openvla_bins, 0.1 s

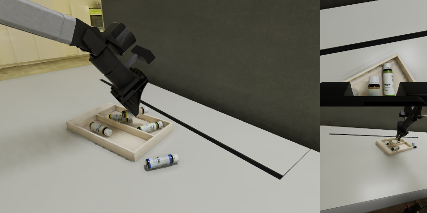R -81 14 634, 53 59 60, 47 39 -79, 20. Camera 349, -1 -90 -43

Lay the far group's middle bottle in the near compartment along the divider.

127 129 124 129 141 136 31
